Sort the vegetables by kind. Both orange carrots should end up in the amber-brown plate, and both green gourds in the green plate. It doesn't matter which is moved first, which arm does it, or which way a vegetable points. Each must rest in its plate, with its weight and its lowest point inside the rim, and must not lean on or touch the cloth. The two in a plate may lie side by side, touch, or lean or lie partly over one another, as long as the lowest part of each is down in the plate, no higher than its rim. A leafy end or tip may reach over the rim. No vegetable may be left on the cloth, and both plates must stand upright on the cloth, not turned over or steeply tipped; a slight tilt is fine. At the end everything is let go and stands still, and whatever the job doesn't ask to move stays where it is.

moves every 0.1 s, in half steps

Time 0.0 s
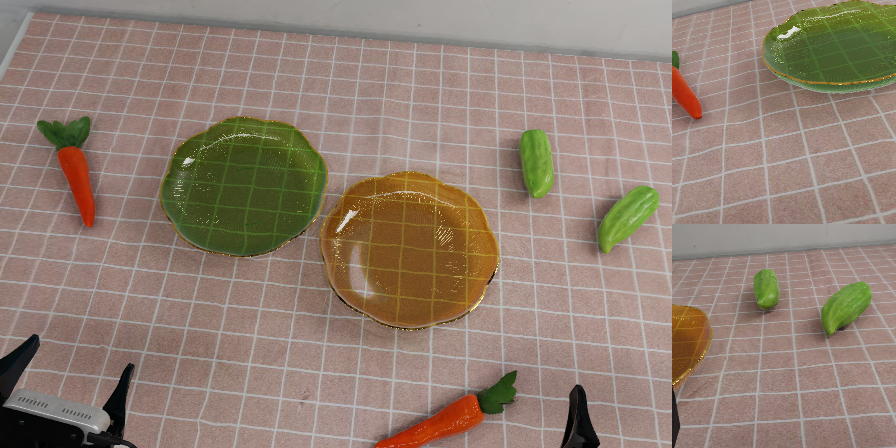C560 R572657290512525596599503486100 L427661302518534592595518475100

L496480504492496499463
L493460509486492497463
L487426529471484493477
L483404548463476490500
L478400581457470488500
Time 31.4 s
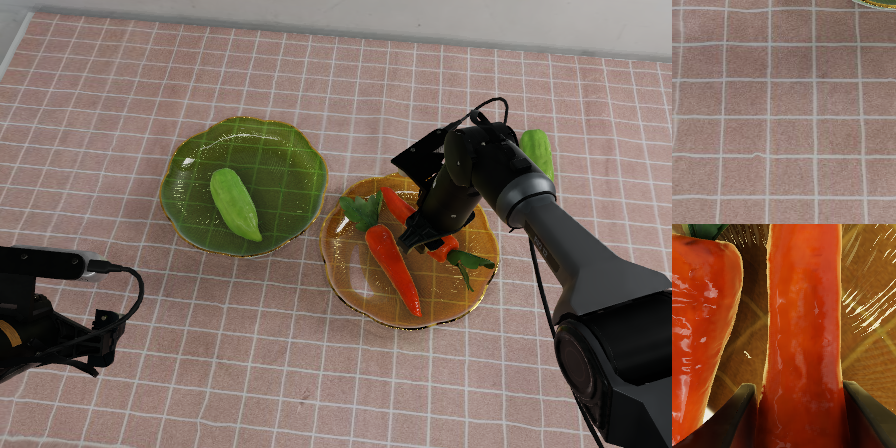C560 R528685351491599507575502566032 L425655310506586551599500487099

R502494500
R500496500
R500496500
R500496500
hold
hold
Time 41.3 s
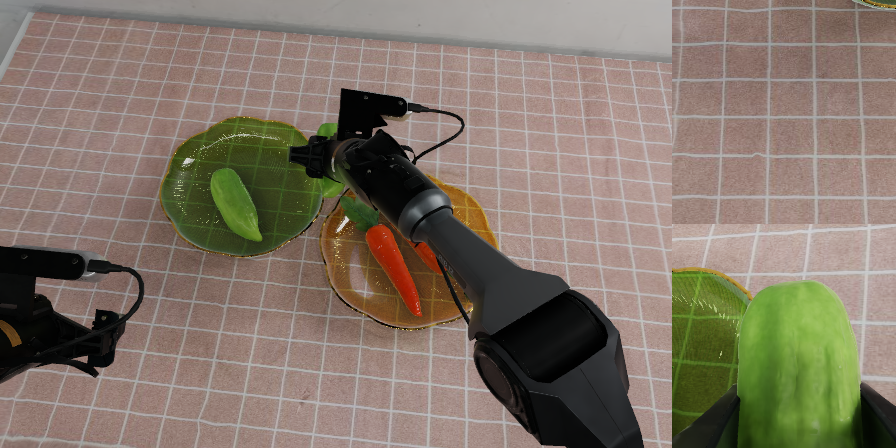C560 R491676379478576561597524505039 L425655310506586551599500487099

R378514484497500508490
R406522487498498502490
R431526491498496500490
R463524496
R484522498
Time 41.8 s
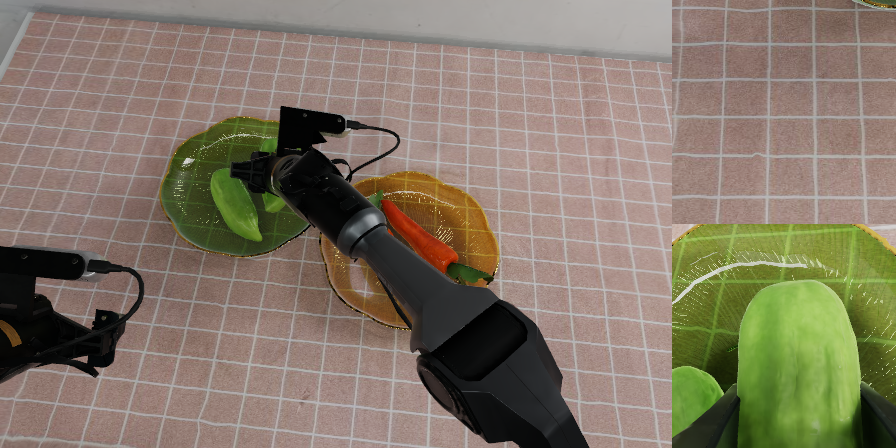C560 R474682377474576559596527508039 L425655310506586551599500487099

R494510499
hold
R498492500
R498488500
R498488500
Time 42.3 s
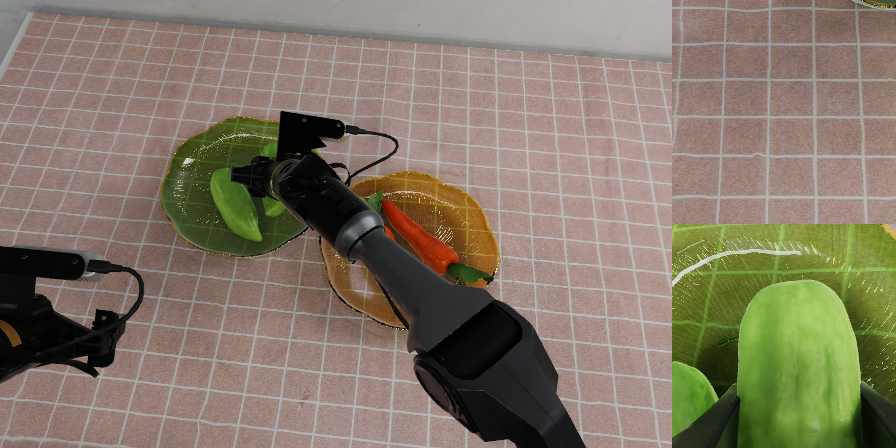C560 R474684377474577559596527507039 L425655310506586551599500487099

R498488502
R500492500
R500496498
hold
hold
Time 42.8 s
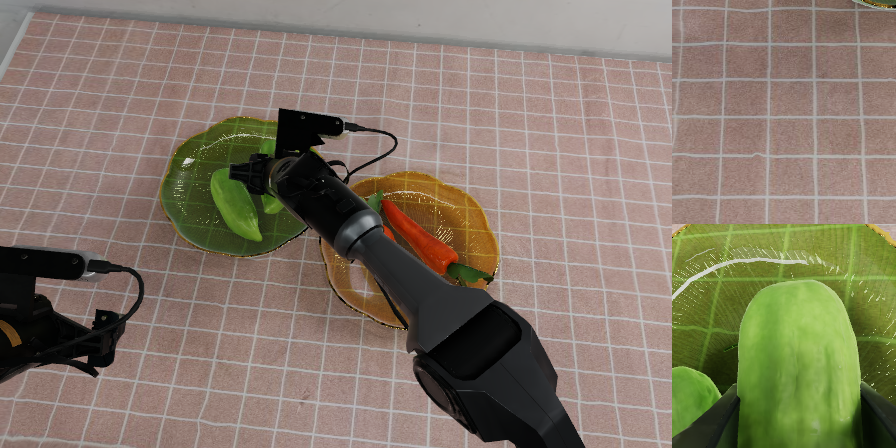C560 R473683377474576560596527507039 L425655310506586551599500487099

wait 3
R500512500
R502524500
R500534500
R498538502
R494532505
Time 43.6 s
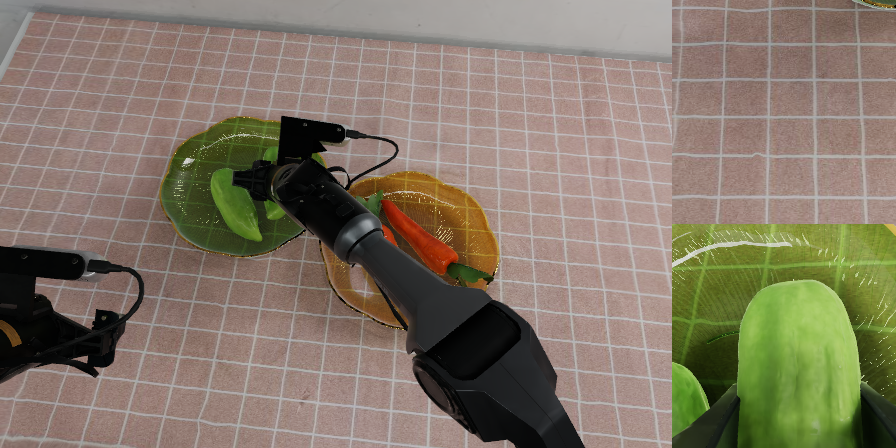C560 R474687376476577559596526506039 L425655310506586551599500487099

R494530505
R496522502502498500521
R496516502502498500521
R496510502502498502518
R496510502
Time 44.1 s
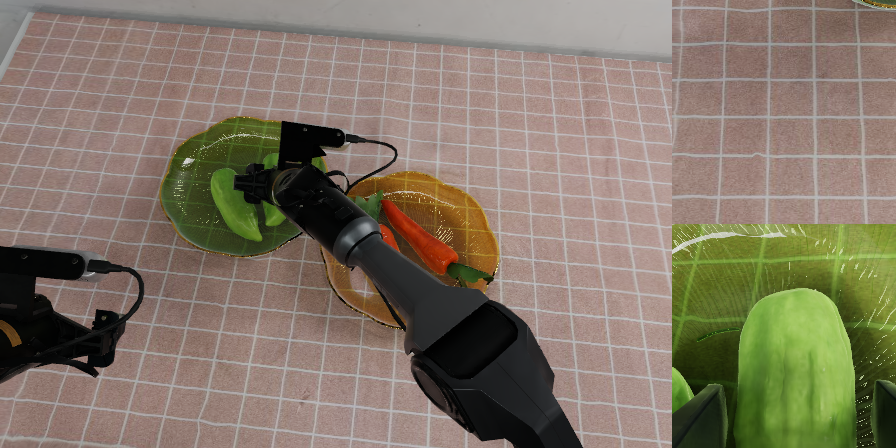C560 R474689377476576560596526507059 L425655310506586551599500487099

R496510500
R496508500
R496506500
R498504500
R500506500
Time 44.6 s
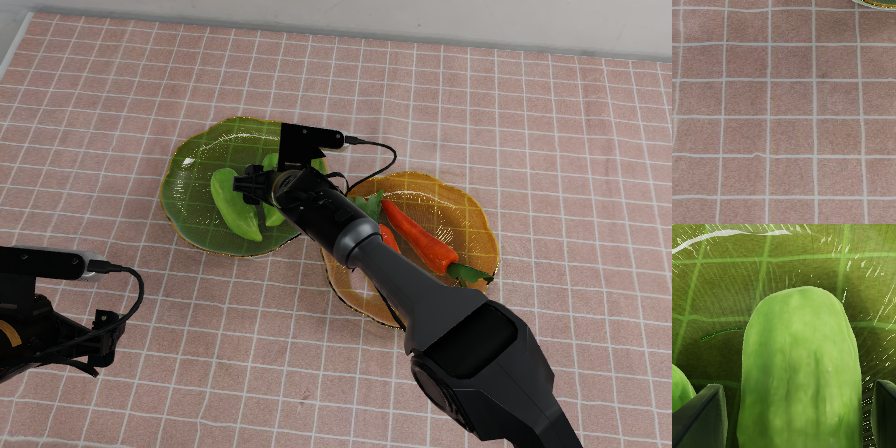C560 R473689377474576560596527507059 L425655310506586551599500487099

R500504500
hold
hold
hold
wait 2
R507480493
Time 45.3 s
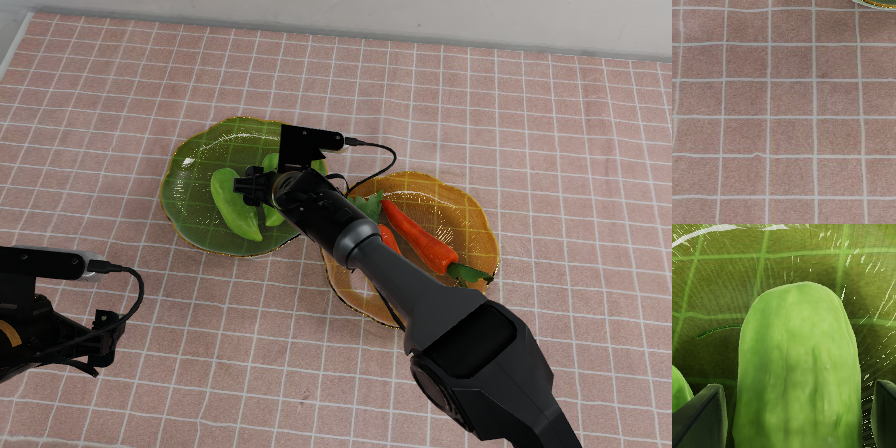C560 R474690377475576560596526507059 L425655310506586551599500487099

R515460488
R545436469498502496500
R570418455497502494500
R605416443495500490540
R629422439495498486540
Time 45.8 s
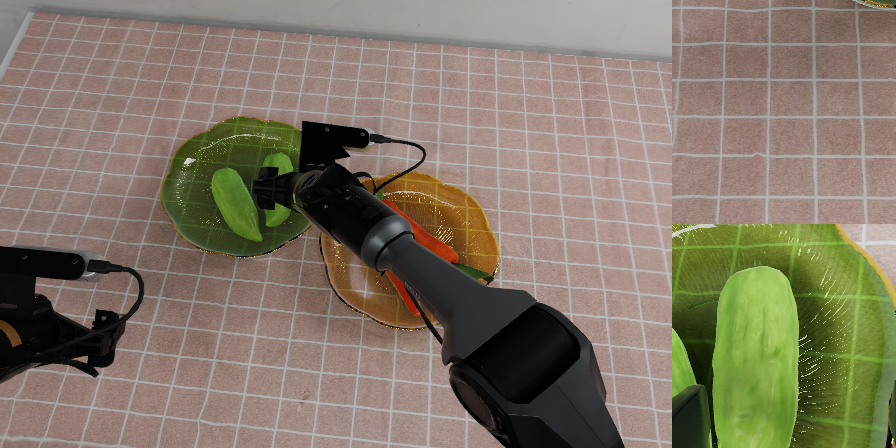C560 R485679368478579557597522507083 L425655310506586551599500487099

R642436436492496485526
R644446431490498485507
R642454428491500487500
R643458425489500487500
R647462423487502487500
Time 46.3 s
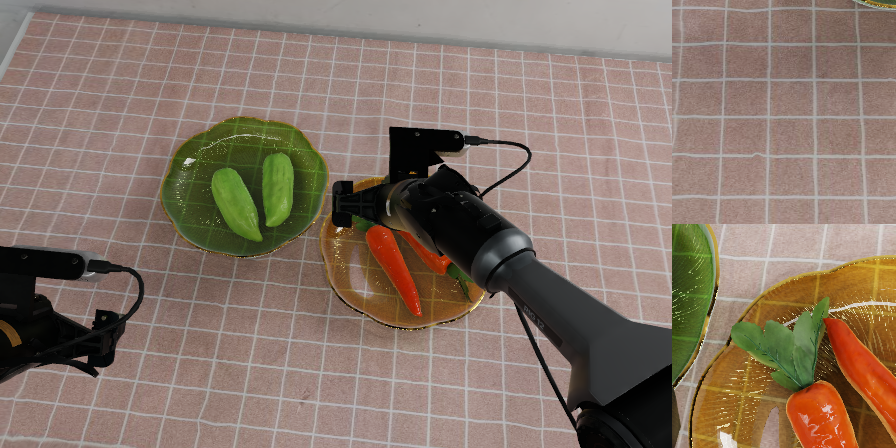C560 R514668354486584552599513507099 L425655310506586551599500487099

R649464421484504485500
R647466419483508488500
R644466417483508488500
R633470420483510492500
R621472426483510494500
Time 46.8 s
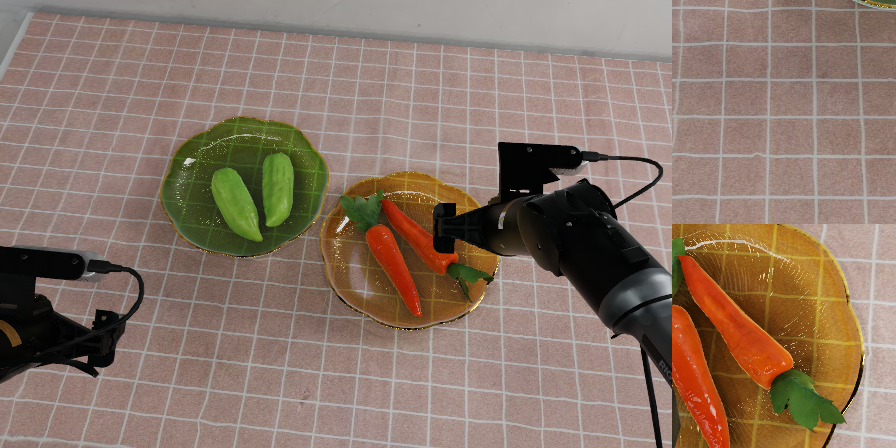C560 R543659339495589545600505500099 L425655310506586551599500487099

R598478438487512495500
R579482448490512497500
R554488460492512499500
R539492468494510501500
R520498478496506502500
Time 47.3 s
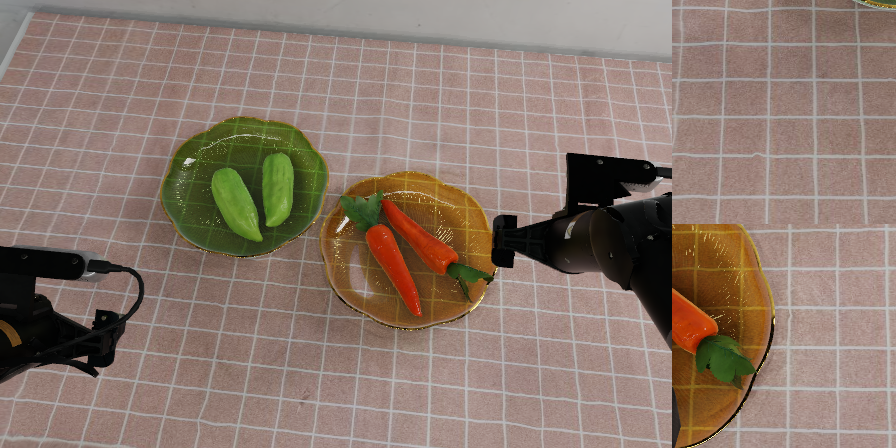C560 R557656332501591542600503493099 L425655310506586551599500487099

R510500483
R503502488
R501500490
R501500492
R501500492
R501500492
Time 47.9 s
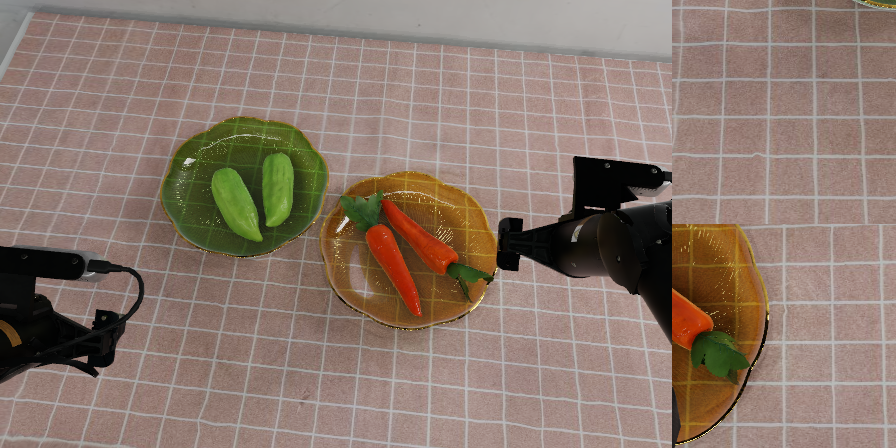C560 R558656331500591541600503492099 L425655310506586551599500487099

R501500494
hold
hold
hold
hold
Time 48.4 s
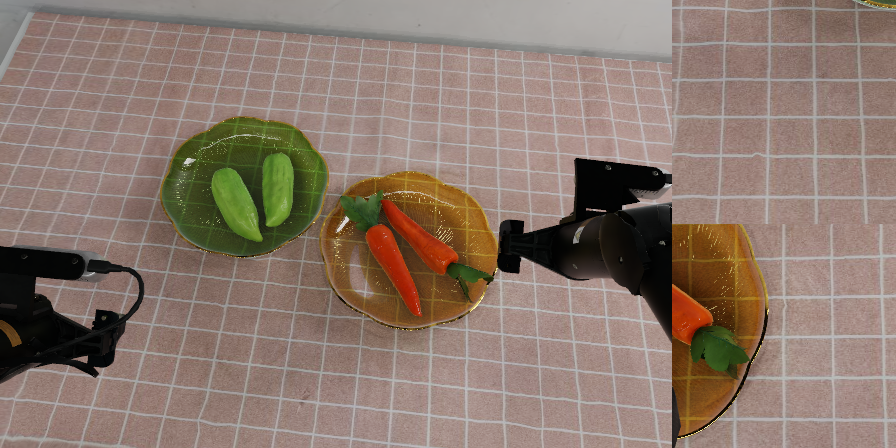C560 R558656330500591540600504492099 L425655310506586551599500487099

hold
hold
hold
hold
hold
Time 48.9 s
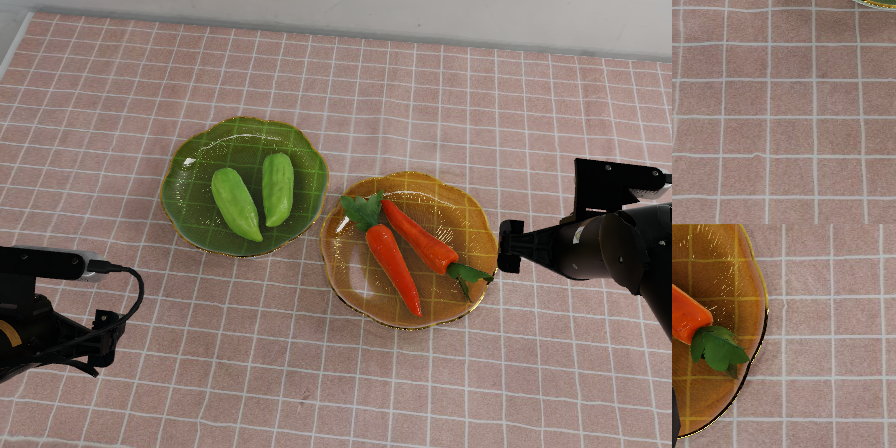C560 R558656330500591540600504492099 L425655310506586551599500487099

hold
hold
hold
hold
hold
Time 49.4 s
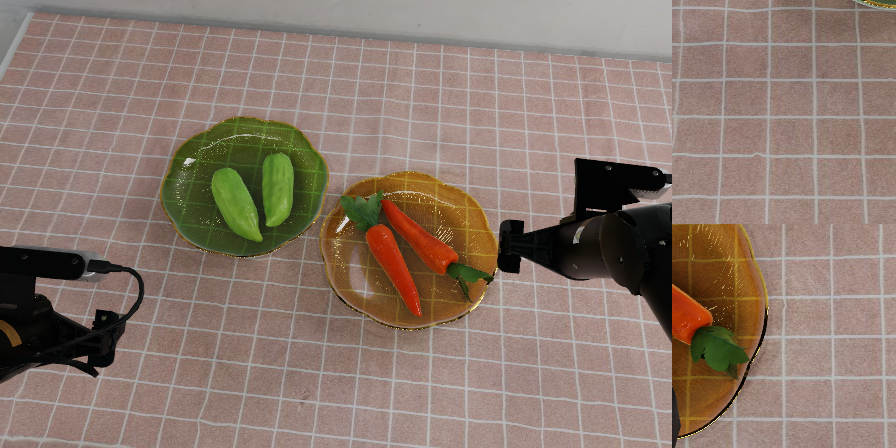C560 R558656330500591540600504492099 L425655310506586551599500487099

done
